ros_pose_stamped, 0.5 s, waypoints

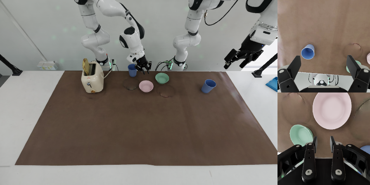R 313 33 127, 7 35 -93, -14 -92 -36, 33. L 535 460 378, 4 -3 -100, 12 -99 3, 88. Camera 993 -35 790, -59 1 -81, 0 100 1
right_pose: {position: {x: 0.3131, y: 0.0326, z: 0.1267}, orientation: {x: -0.980, y: 0.076, z: -0.019, w: 0.180}}
right_gripper: {position: 0.0332}
left_pose: {position: {x: 0.5353, y: 0.4596, z: 0.3783}, orientation: {x: 0.998, y: 0.058, z: 0.019, w: 0.014}}
left_gripper: {position: 0.0876}

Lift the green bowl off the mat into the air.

right_pose: {position: {x: 0.2811, y: 0.0973, z: 0.0819}, orientation: {x: -0.971, y: 0.090, z: -0.019, w: 0.220}}
right_gripper: {position: 0.0327}
